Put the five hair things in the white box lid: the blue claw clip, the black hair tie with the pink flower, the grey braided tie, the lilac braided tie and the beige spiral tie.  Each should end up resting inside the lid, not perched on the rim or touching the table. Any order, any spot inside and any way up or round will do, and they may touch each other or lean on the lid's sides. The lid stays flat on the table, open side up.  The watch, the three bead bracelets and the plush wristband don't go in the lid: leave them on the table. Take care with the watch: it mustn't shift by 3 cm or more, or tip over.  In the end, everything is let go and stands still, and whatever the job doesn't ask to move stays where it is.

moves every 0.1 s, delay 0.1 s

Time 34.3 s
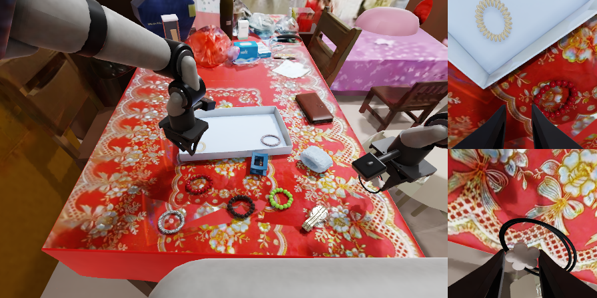C547 R587608326499600501466499594032e609505255 L476607344501600501584500446024e451506289

R477500516 L492498482
R479501514 L491497483502503501500
R476500518 L490499476502505501500
R468499524 L489502467500505500500
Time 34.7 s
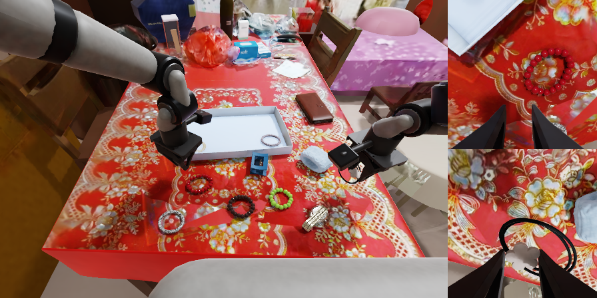C547 R578608332499600500465499594032e607506263 L473608335501600501582499443024e447502284

R478500515 L492499483
R480501514e497507517 L493499483502502500500
R476500519501501500490 L492501476502504501500
R468500523 L489503467500505501500
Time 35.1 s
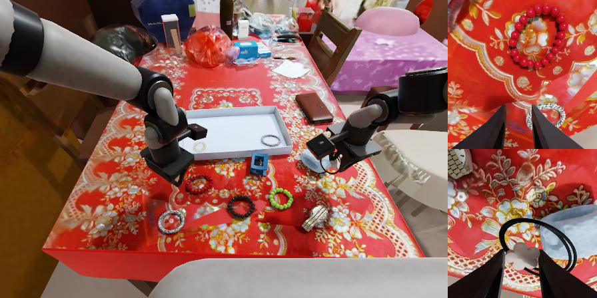C547 R568608340499600501466498594032e604508272 L470611322501600499579499438024e442500277

R478501514 L493500484502503500500
R479500514 L496498490502502500500
R475500519 L496500488
R467499524 L494502482501503500500e486502488
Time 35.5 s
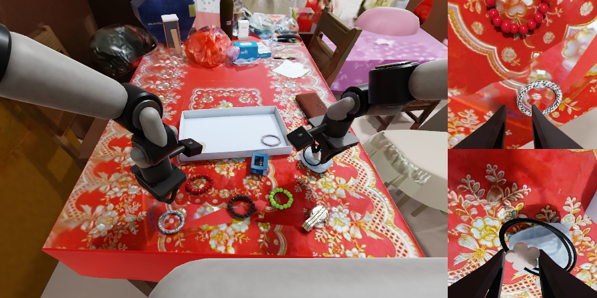C547 R560608345499600502465498594032e601511278 L467612315501600500577499436024e439499273

R476500513 L496500491e487504491
R478501513 L498499497
R475501519
R466499523 L501498501
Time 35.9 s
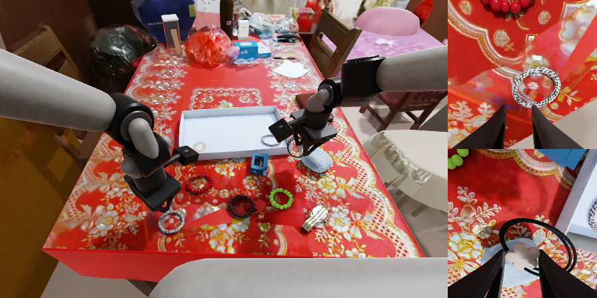C547 R551608352499600502465498594032e595514286 L465612311501600501576499435024e435500270

R475500513 L501499500
R478501513 L502499500
R476501519
R467499523
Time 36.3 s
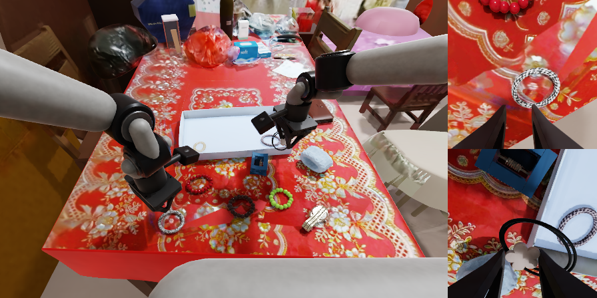C547 R541608360499600501466499594032e588517293 L466612311501600501576500434024e435500270

R475499513 Le495503499
R477501513501499500490 Le495503499
R476502520 L498500499
R468501524 L498499499
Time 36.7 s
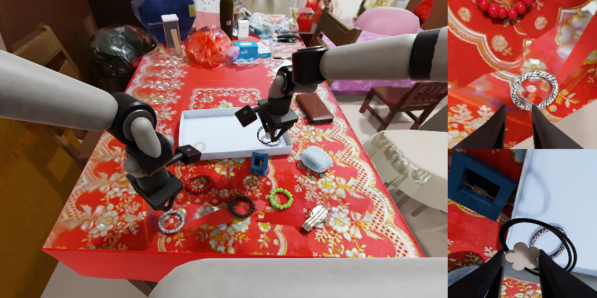C547 R532608366499600502465498594032e581521298 L466612311501600501575500434024e434501270

R466511518e475522516 L499498501
R471522515e476526515 L499498501
R483522507 L500498501
R490521502
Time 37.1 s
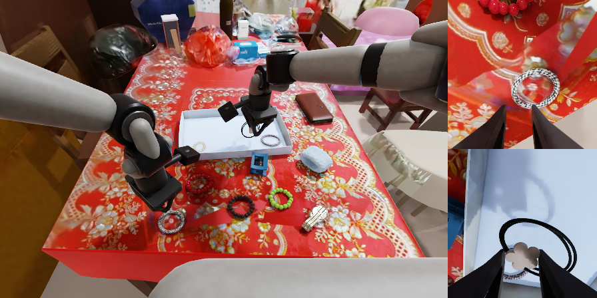C547 R521615373499600501465498594032e572529304 L466612311501600501575500434024e434501270

R494521503
R495517503
R495510501
R495502503502499501514
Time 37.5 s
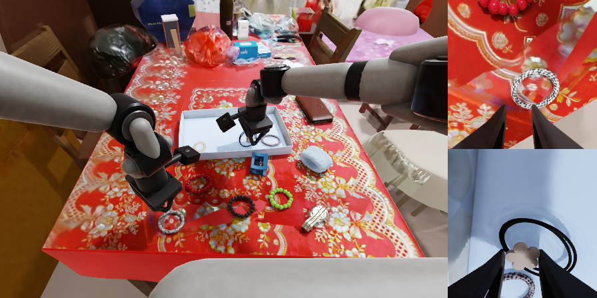C547 R521621373499600500465500594032e569534306 L466612311501600501575500434024e434501270

R497500504502499500514
R498498503502500500510
R497497502
R498486502
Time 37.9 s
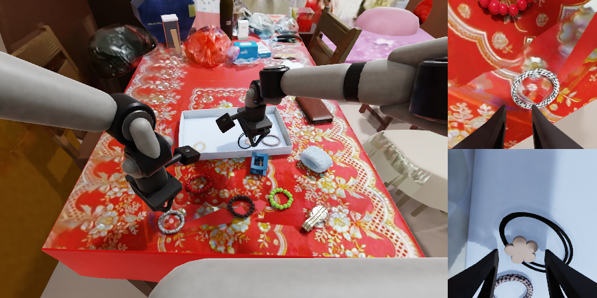C547 R520621373499600501465499594044e569533305 L466612311501600501575500434024e434501270

R498476502
R500472502501494500500
R503476500501488500500
R503480496501484500520
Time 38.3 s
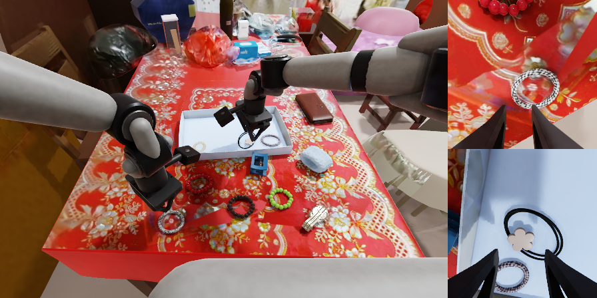C547 R519613372498600501456498590044e571529304 L466612311501600501575500434024e434501270

R504482494501482499520
R505487490501482499510
R506493486501483498500
R506498485501482498500
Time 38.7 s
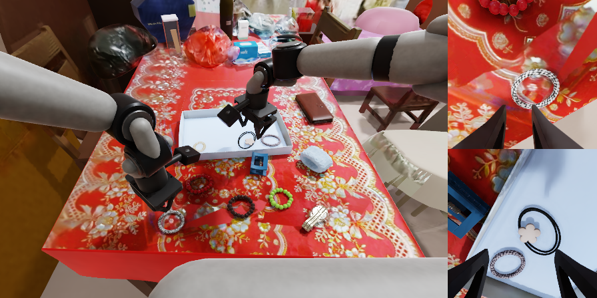C547 R520608367498600501434498575063e576524302 L466612311501600501575500434024e434501270

R505500486501482499500
R505501486501482500500
R505501486501482500500
R504500486501483500500
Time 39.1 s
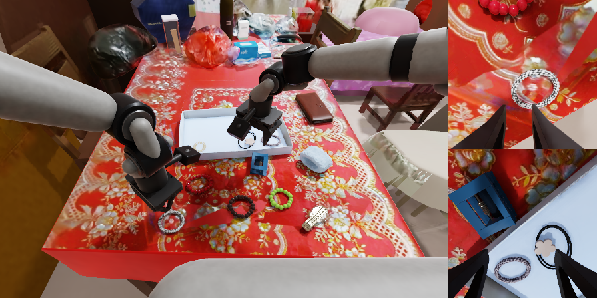C547 R522609360499600500416500555063e580523300 L466612311501600501575500434024e434501270

R503500486501483500500e511500495
R502500493501490500500e508501497
R502502493501491501500
R501501491501489500500
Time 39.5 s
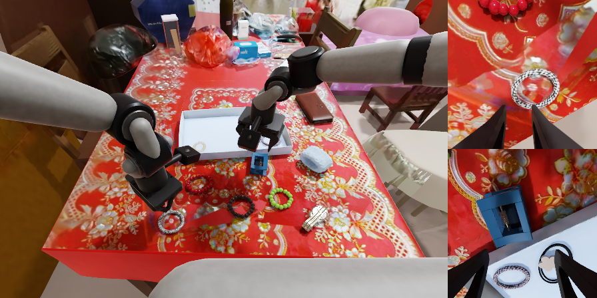C547 R523609355500600500407500538063e583522298 L466612311501600501575500434024e434501270

R502501491501489500500
R500500496501494501500
R500499498501495501500
R500499496501493500500
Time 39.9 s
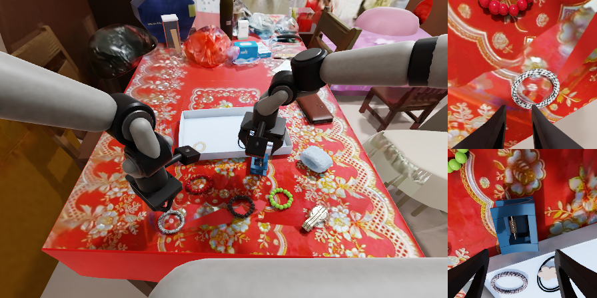C547 R524610352500600500404500527063e584522298 L466612311501600501575500434024e434501270

R500500495501492500500
R500500495501493501500
R501500495501493501500
R501500497500495500500
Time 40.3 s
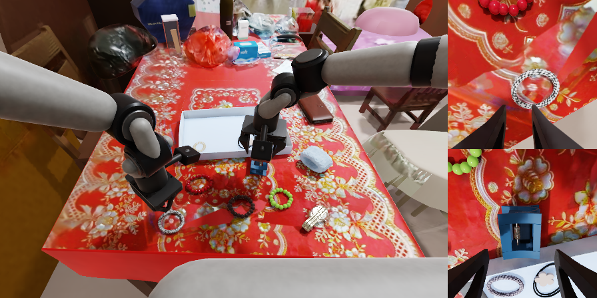C547 R524611349500600500401500517063e584522297 L466612311501600501575500434024e434501270

hold
R498499502
R498499502
R499499502
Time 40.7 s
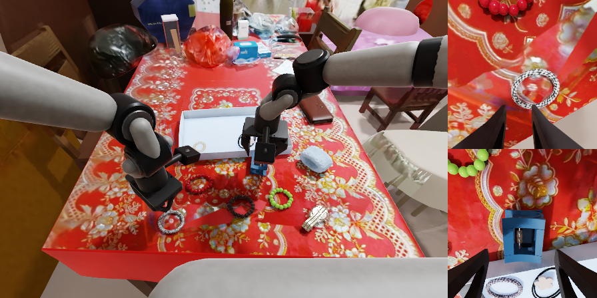C547 R525611349500600499401500515063e585522297 L466612311501600501575500434024e434501270

R499498502
R499499501
hold
R498498500
R498498500
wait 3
R500504501 L499504500
R500510501 L499509500
R500516502500501500500 L499514501
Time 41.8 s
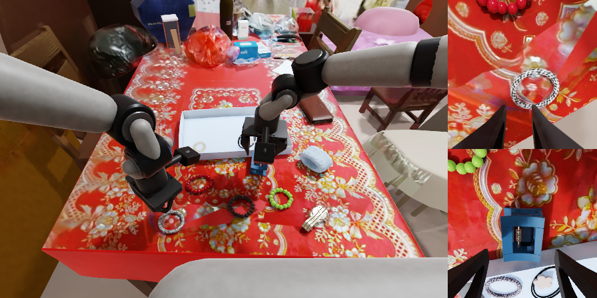C547 R524612349500600500401500515063e584523298 L466614311501600500575499434024e434502271

R499519501 L498517504
R500520500 L499517502
R501519499 L499515501
R501513500 L499510502
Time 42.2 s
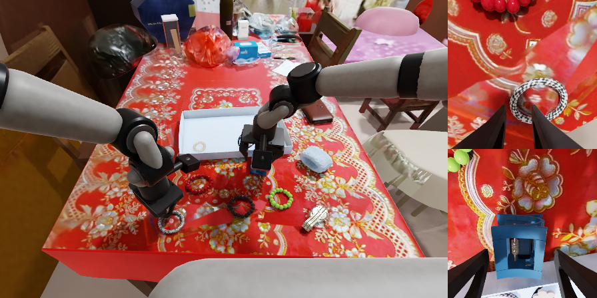C547 R524619350500600500401500515063e583527299 L465620311501600500576499435024e434505274

R501508500 L499507502
R501504500 L499504502
R501504500 L499503502
R502503500500501500472 L499502503501500500484
